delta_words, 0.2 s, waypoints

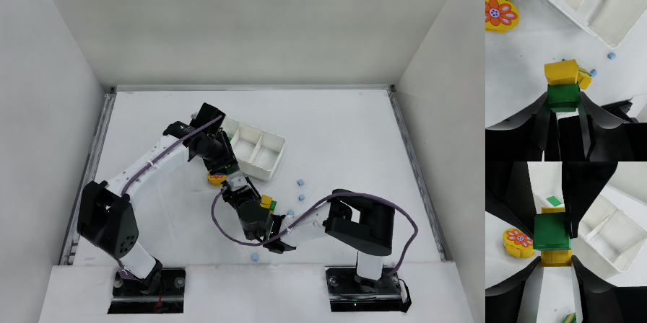R -14 837 441, -31 8 95, 90 -30 32, 30. L -36 805 464, 35 88 32, 87 -43 23, 31. Camera 969, 0 86 52, 100 0 0

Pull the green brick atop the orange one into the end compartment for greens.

R right 4 down 3 away 1 cw 1 tipright 1 close 30 L left 2 up 17 near 7 cw 2 tipright 1 close 31
